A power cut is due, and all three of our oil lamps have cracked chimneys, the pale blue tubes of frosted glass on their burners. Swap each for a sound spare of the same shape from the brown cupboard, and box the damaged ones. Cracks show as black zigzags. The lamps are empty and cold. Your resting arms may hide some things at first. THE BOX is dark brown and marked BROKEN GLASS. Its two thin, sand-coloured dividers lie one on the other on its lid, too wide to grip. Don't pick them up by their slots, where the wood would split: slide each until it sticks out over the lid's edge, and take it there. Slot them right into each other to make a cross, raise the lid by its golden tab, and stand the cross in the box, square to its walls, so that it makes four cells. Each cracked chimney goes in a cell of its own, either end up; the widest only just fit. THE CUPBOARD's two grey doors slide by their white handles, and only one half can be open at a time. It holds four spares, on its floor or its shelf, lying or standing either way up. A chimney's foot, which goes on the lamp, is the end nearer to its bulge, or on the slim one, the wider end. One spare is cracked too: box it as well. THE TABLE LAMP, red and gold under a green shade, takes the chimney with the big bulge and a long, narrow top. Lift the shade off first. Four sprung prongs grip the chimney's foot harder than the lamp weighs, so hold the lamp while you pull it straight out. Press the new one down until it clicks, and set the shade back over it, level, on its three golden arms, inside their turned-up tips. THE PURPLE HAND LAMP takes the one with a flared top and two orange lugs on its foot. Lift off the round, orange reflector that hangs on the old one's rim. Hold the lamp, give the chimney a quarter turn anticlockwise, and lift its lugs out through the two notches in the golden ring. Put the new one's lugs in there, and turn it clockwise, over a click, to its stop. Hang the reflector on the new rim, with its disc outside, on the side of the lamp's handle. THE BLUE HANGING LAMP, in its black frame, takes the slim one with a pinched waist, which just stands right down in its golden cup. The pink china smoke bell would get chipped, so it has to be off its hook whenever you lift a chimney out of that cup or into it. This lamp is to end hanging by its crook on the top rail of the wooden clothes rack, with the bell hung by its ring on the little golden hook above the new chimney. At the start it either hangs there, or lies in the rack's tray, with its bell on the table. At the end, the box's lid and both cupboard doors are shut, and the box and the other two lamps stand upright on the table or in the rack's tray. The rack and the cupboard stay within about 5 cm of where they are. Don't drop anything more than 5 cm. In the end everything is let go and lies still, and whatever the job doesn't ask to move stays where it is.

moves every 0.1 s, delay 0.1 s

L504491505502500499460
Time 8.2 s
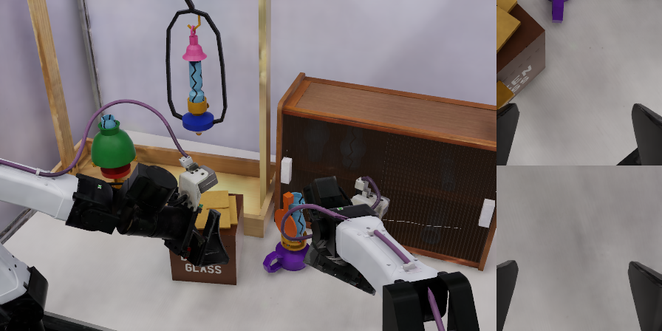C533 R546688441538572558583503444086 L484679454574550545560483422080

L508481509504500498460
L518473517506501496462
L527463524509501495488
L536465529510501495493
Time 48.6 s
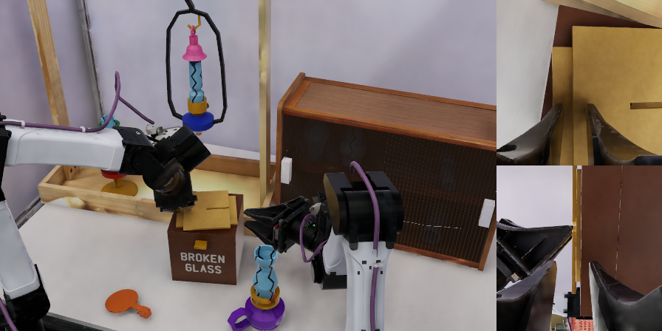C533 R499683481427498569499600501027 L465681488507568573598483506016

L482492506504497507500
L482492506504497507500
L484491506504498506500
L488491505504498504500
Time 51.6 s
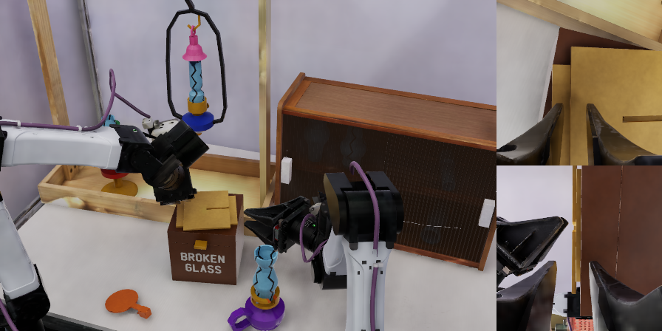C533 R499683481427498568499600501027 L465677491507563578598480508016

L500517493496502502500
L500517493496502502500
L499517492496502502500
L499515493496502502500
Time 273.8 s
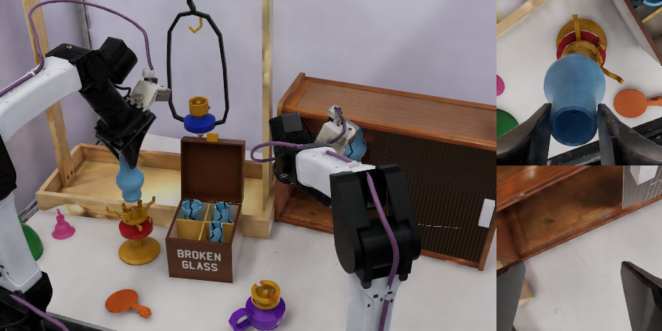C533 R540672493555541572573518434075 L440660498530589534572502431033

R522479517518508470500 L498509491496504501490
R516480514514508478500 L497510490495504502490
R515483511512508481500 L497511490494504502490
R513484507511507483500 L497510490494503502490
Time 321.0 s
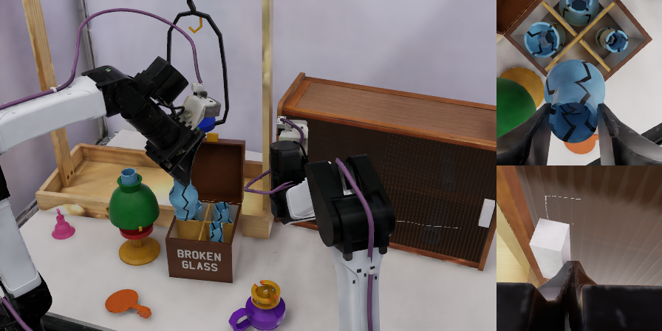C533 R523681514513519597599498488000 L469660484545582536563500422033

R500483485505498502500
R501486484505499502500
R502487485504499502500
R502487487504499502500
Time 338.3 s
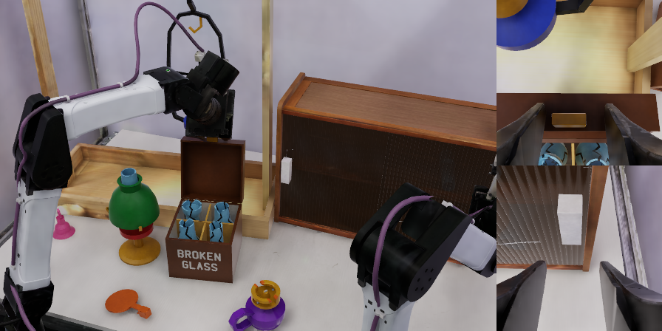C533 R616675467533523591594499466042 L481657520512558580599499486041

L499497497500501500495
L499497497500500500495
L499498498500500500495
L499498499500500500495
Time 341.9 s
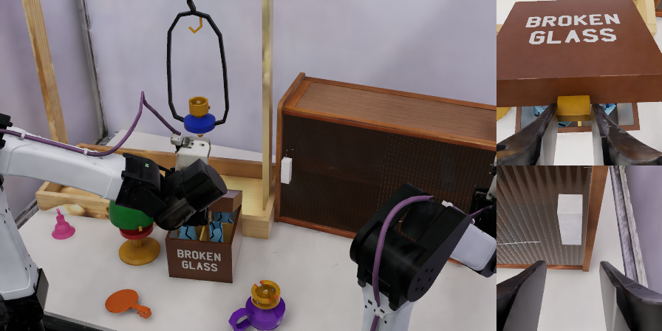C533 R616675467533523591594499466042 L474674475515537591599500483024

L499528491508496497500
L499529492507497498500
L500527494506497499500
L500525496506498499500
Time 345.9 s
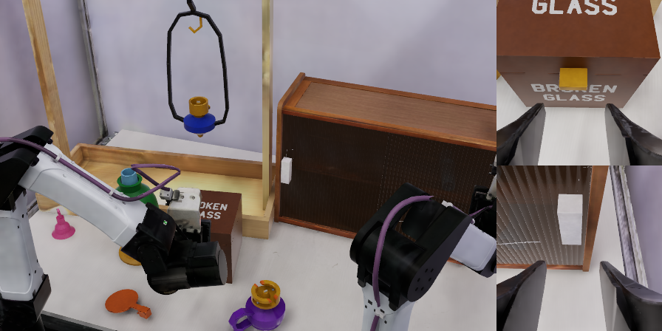C533 R616675467533523591594499466042 L472685463514527595599499486045

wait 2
R501501504
R501502508
R502503513501501500500
R504502516
R504499519
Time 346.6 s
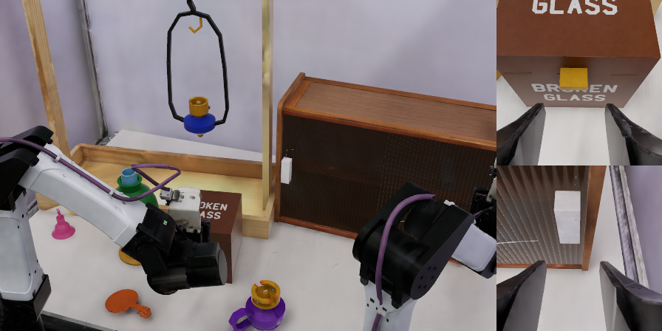C533 R617678468534524591594500465042 L472685463514527595599499486045

R506495520
R509490521503501498500
R510486523504501498500
R510485522504501498500
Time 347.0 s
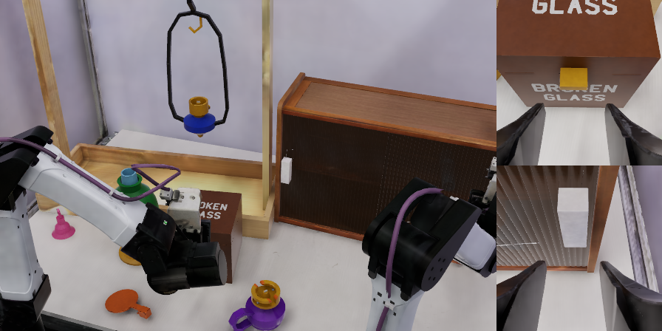C533 R617681473534526591594501465042 L472685463514527595599499486045

R509486521504501498500
R507486516503501498500
R506486512503500497500
R504485510503500497500
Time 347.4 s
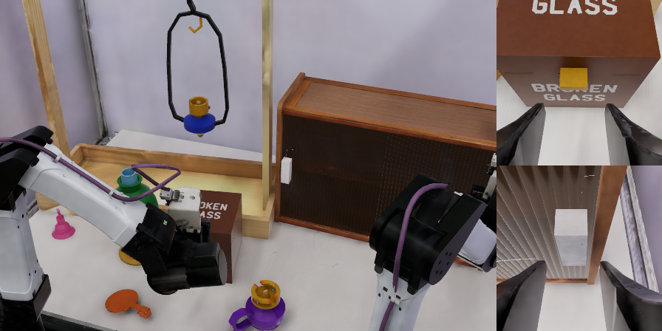C533 R618682475534526591593501465042 L472685463514527595599499486045

R504485509503500497500
R504485509503500498500
R504485509503500498500
R503487508503500498466
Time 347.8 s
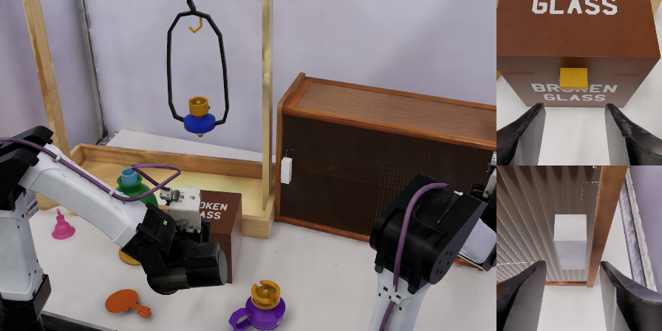C533 R619679477534523591594500465038 L472685463514527595599499486045

R501493504501500499466
R500499501500500500476
R501500500500501500490
R501501500500500500490
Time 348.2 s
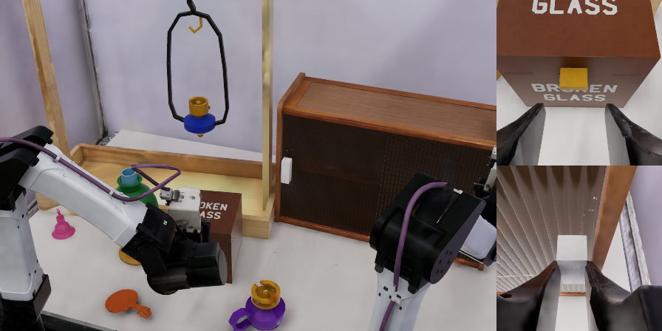C533 R619678477534522591594500465019 L472685463514527595599499486045

R501500500500500500490
R491501503
R482501506
R471500510
R461501512
R456501511
R457501510
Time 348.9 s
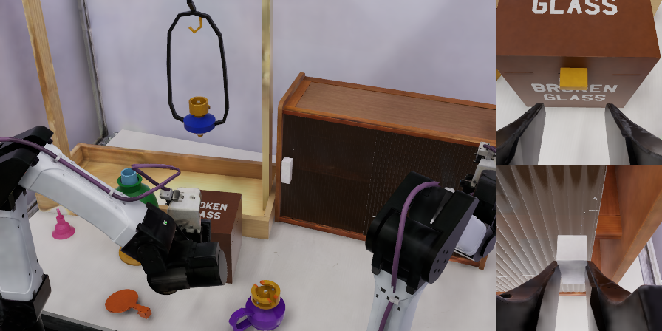C533 R610678482534522591594500465020 L472685463514527595599499486045

R458501509
R459501509
R459501509
R460501509501501501490
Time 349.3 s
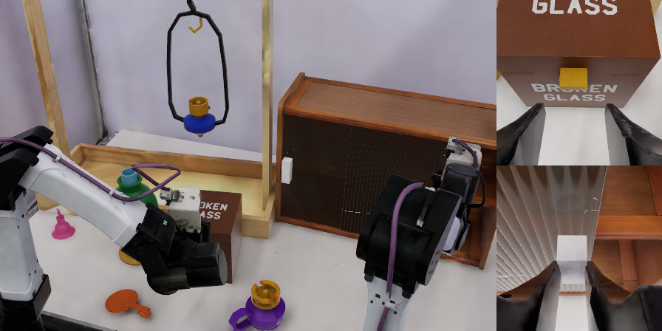C533 R599678486534523591594500465020 L472685463514527595599499486045

R461501510
R461501510
R462501510
R464501510
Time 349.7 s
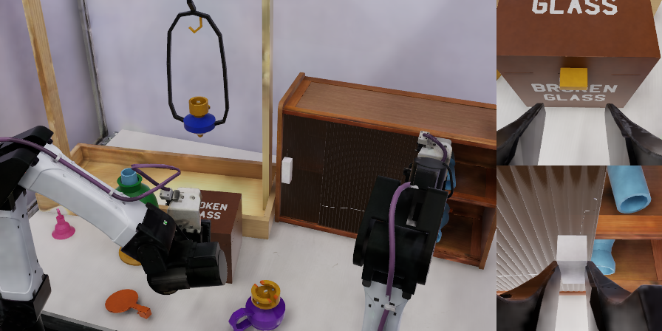C533 R585678491533523591594500466020 L472685463514527595599499486045

R468502508
R472502507
R478501506
R482502505
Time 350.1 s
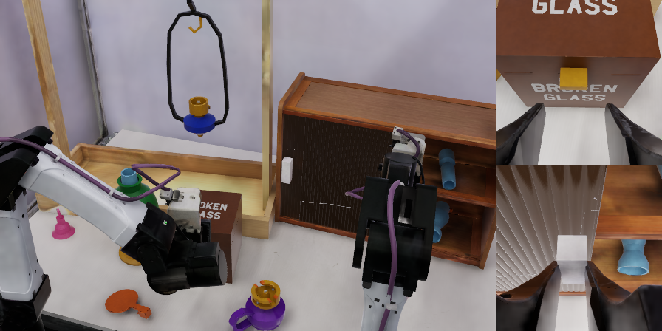C533 R577678495533522592594500466020 L472685463514527595599499486045

R489501502
R495502500
R499502499
R500502499
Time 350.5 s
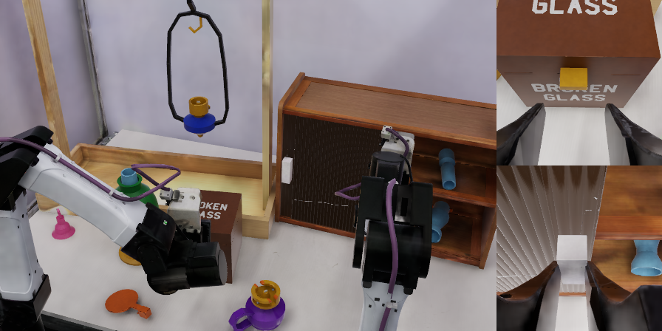C533 R574678496533522592594499466020 L472685463514527595599499486045

R500502498
R500502498
R500502498500502501524
R500502498500502501524
R500501499500501501520
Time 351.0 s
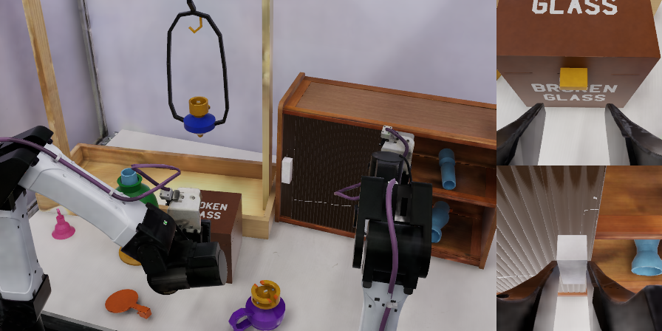C533 R574678496535522591593501464041 L472685463514527595599499486045

R501502498
R501502498
R501502499
R501502499
R498500490
R494498482
R493495472
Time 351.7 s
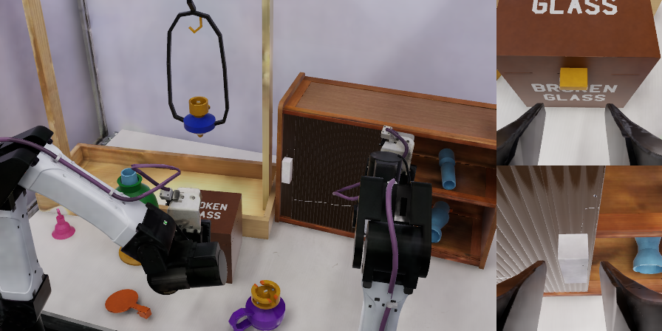C533 R574679494535523591593501464042 L472685463514527595599499486045

R493487466502499498500
R503483462507499496518
R512487459509499495518
R513493470508499495513
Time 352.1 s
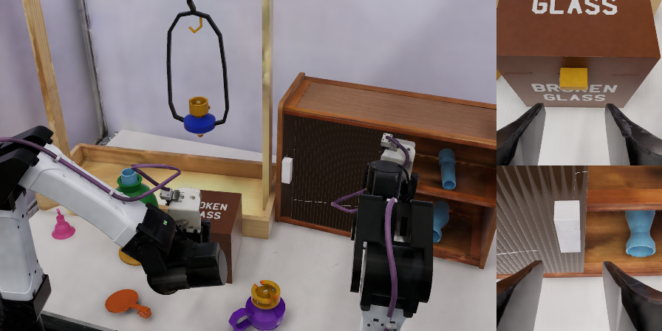C533 R574677482536518592593502463060 L472685463514527595599499486045

R519489472511499494500
R517483476513498493500
R517483473514497492500
R515481478513497492500
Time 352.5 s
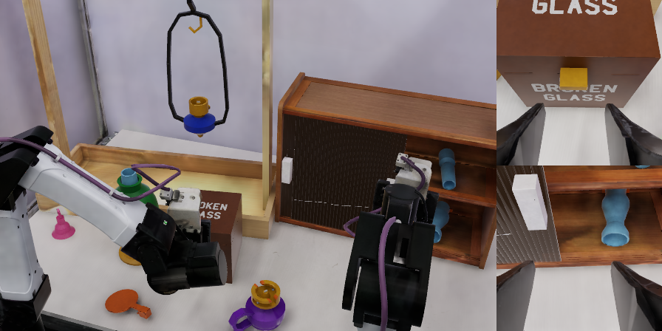C533 R580677474539510592592502461060 L472685463514527595599499486045

R509480484512496492500
R505482487511495493500
R505485487509496494500
R504487488508497494500
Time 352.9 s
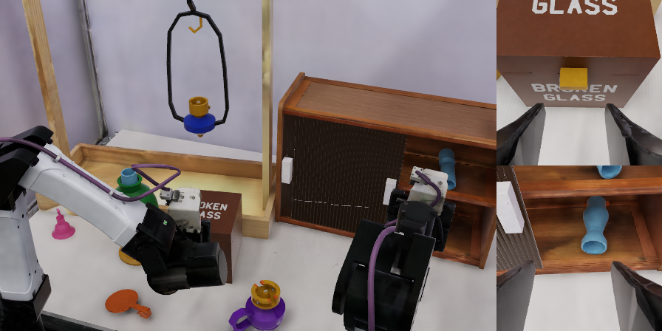C533 R585674469538499593593502462060 L472685463514527595599499486045

R503488490507497495500
R501489491506497495500
R502490491505498496500
R502492491505498496500
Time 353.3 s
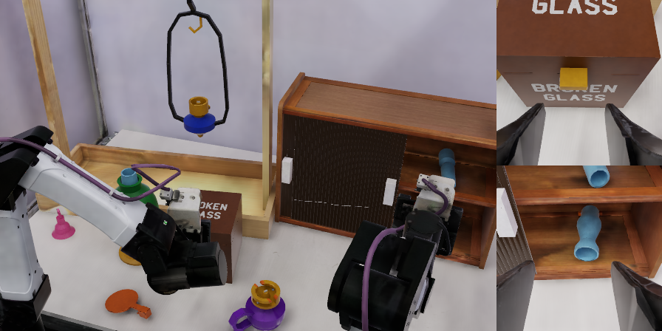C533 R586673467537494593593501463060 L472685463514527595599499486045

R502493491504498497500
R501494493503498498500
R499495496502498498500
R497496497
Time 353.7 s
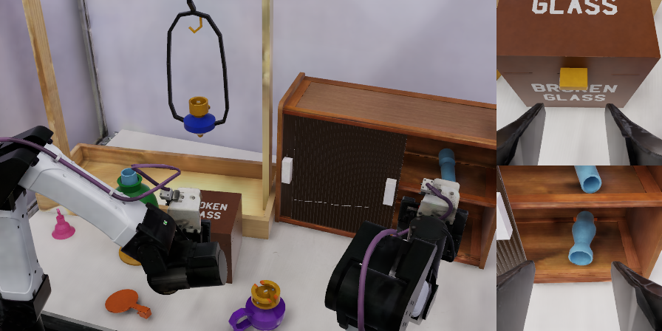C533 R587671465536491593593500463060 L472685463514527595599499486045

R497497497
R498498497
R498499497
R499498498
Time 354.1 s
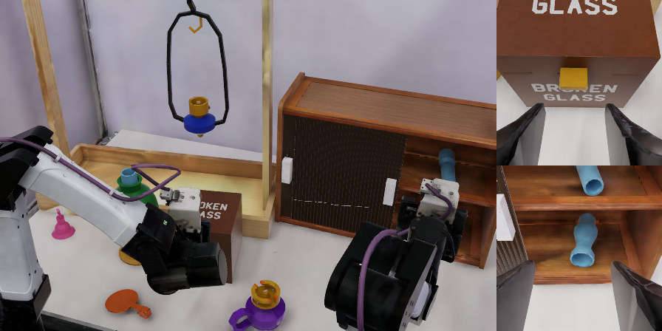C533 R586671465535490593593500464060 L472685463514527595599499486045

hold
hold
hold
hold
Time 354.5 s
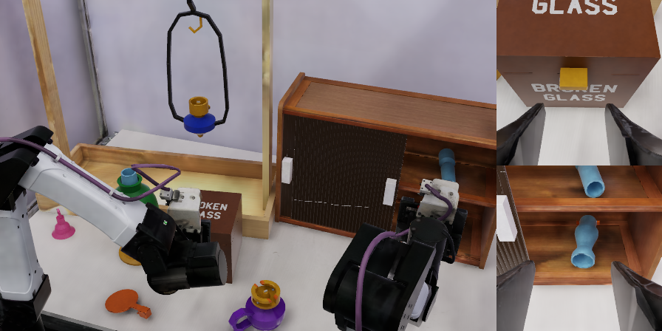C533 R586670465535489593594500465060 L472685463514527595599499486045

hold
R509503512499497500485
R518505524498495501485
R521505529498494501488
R523499537499492500500
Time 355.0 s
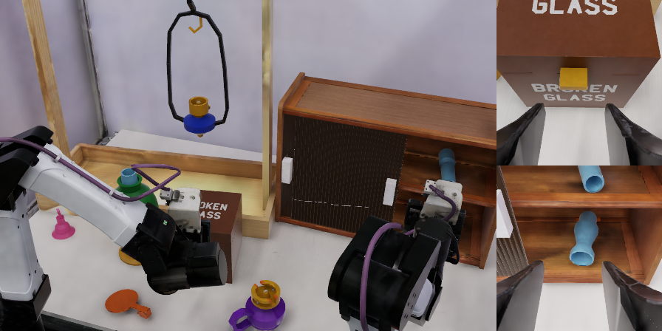C533 R591675468534494594594501466045 L472685463514527595599499486045

R522493539501490498500
R520493537502490498500
R519497535501491499500
R515498532500492499500
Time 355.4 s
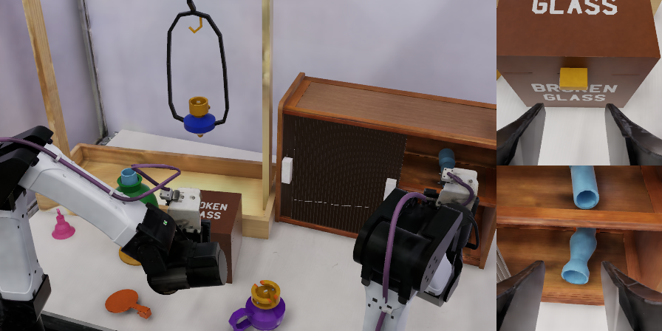C533 R598675479525494597597500475045 L472685463514527595599499486045

R512496531500494499500
R510496530500496499500
R508501527
R507505527
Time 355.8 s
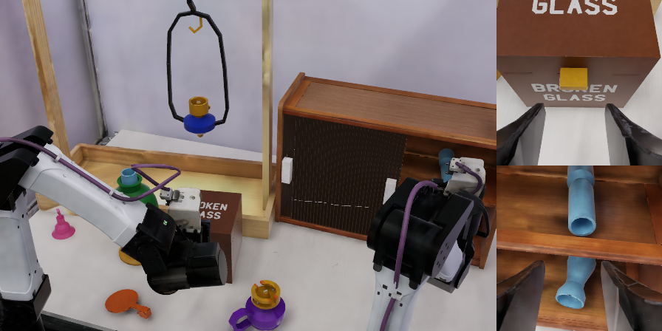C533 R601672485522492597598499478045 L472685463514527595599499486045

R508506527
R507506528
R505505529
R506506528
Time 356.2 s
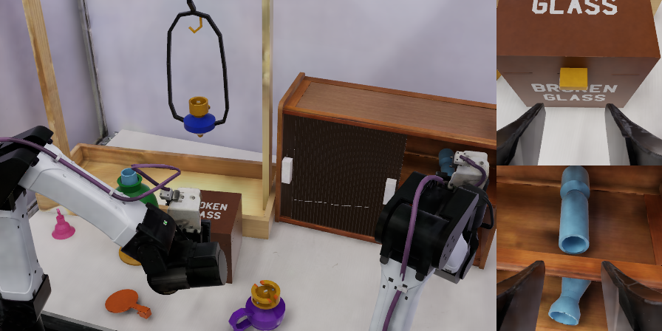C533 R604673491521492597598499479045 L472685463514527595599499486045

R505507525
R506508523
R505509522
R505509522
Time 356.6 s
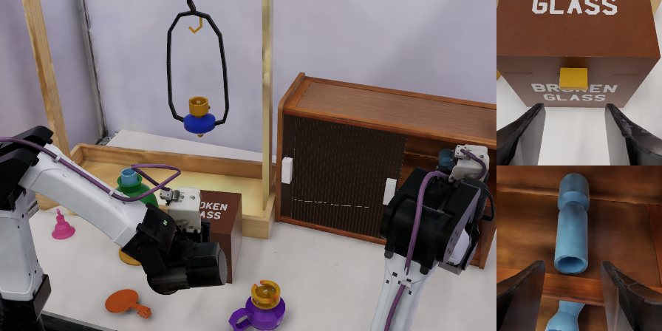C533 R606673496521492597598499479045 L472685463514527595599499486045

R504509521
R503508520
R502507516
R501506513
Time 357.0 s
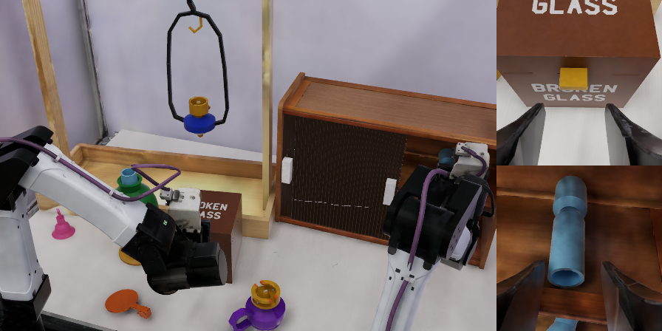C533 R607674499521492598598499479045 L472685463514527595599499486045

R500506510
R500506510
R500505510
R499506510
R499505508499500501470
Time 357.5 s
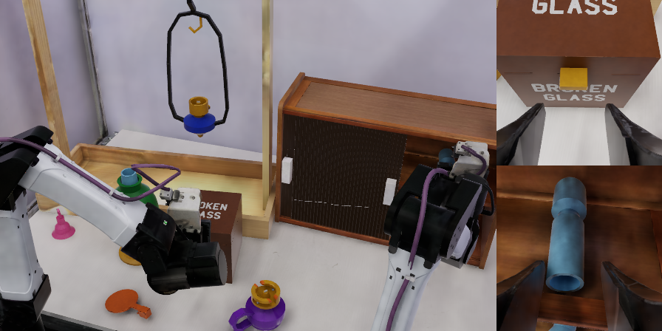C533 R608674501521493597598500479045 L472685463514527595599499486045

R499505505499500500470
R501502502499500500479
R501502500499500500488
R500502500499500500488
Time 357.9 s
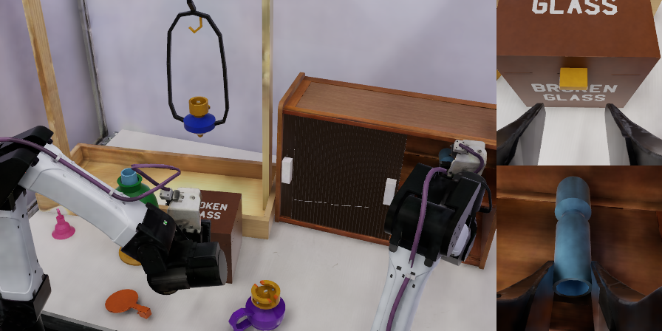C533 R607675502521493598598500479027 L472685463514527595599499486045

R500502499500500500488
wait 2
R500499499
R500496498
R500492498
R500489497
R499486497
R499483496
R499484496
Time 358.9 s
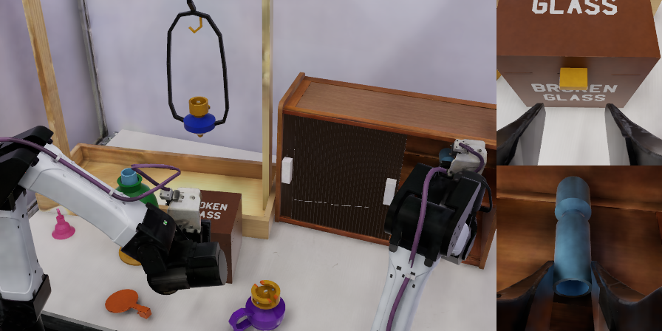C533 R607675502521494598598500479027 L472685463514527595599499486045

R499484496
R499484496
R499484496
R499484496
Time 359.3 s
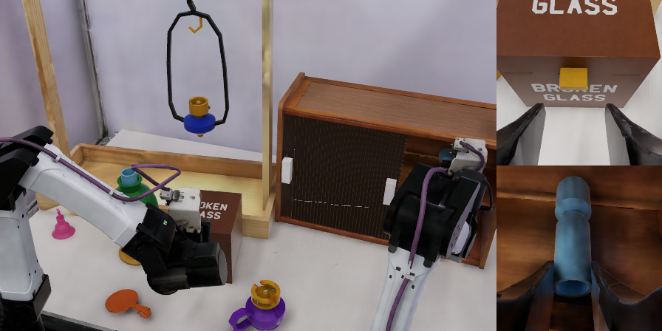C533 R607675502521495598598500479027 L472685463514527595599499486045

R500485497
R500486498503500498490
R501487499503500498490
R500491500
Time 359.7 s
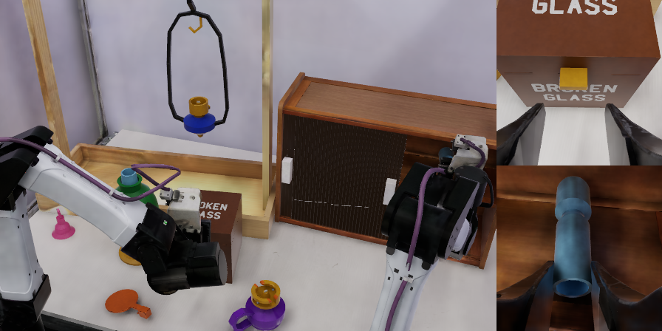C533 R607673501521496598598500479027 L472685463514527595599499486045

R500493500
R500495500
R501495500
R500496500
R499496501
R499496501
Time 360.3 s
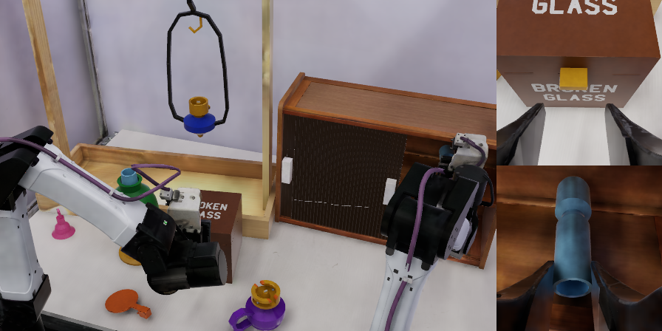C533 R607672501521494598598500479027 L472685463514527595599499486045

R500498500
hold
hold
hold
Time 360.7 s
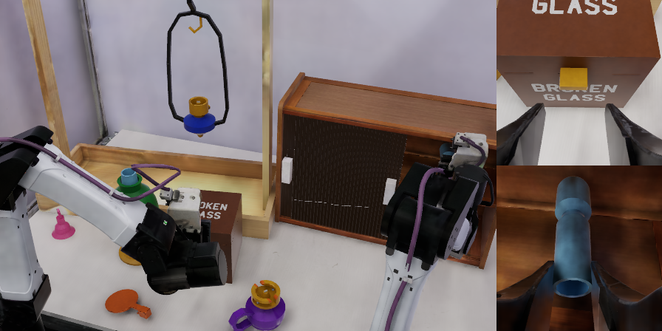C533 R607671501521494598598500479027 L472685463514527595599499486045

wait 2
R499501496 L498490500500505501500
R498501492 L495480499500510502500
R496501488 L494469500503516506500
R495503484 L497460501506519508500
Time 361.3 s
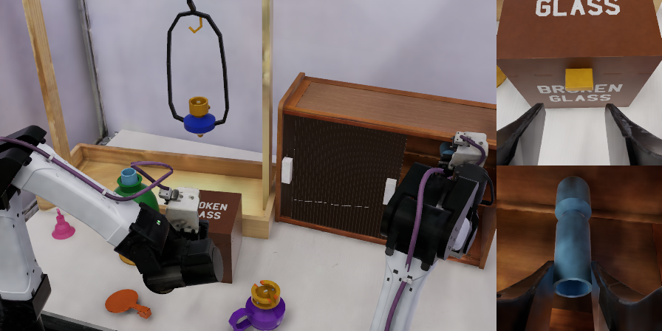C533 R606669501520492598598499479027 L469682463518526595598502481045

R494508482 L505460504509520511500
R496511481498501502490 L509465507512520515500
R496512481497501503490 L515467513515521515500
R496512481497501503490 L519465517517522512500
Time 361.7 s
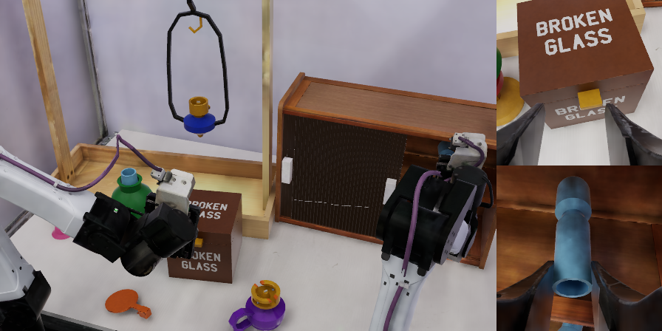C533 R604668496520491598598498480027 L470672465533520592591518463045

R496512481498501502490 L522460523519522507500
R495513481498501503490 L527454523521523502500
R495514481497501503490 L527452522524524499500
R495514481497500503490 L526452520526523497500
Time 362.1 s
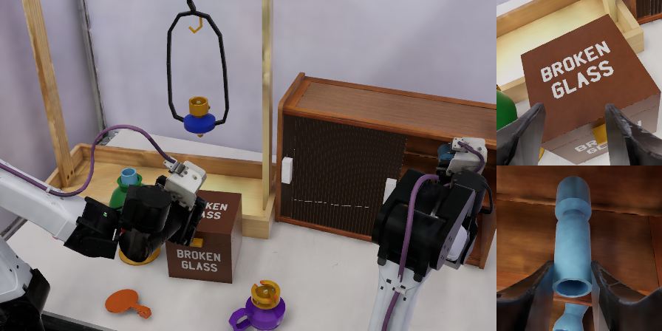C533 R602668492520491598598498480027 L474665473546509588582533454045

R495512481497500502490 L523453518528522497500
R495513481497500503490 L521454515530520497500
R495514481497501503490 L519458512531519498500
R495515481497501503490 L516461510532518499500
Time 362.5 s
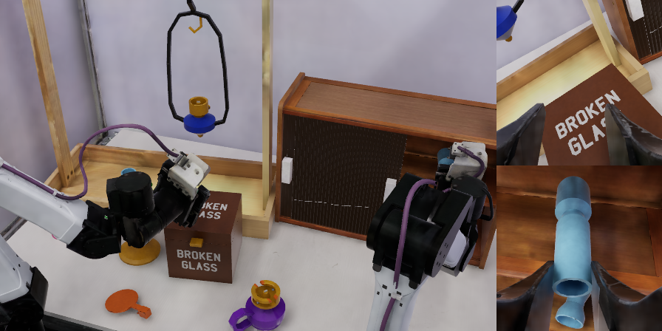C533 R601667487520491598598498480027 L477659479556494582575544451045

R495515481497501503490 L513463507531516499500
R495515481497500503490 L511465505530514499500
R495515482497500503490 L509468499523512498500
R494515482498500503490 L506472495517509496500
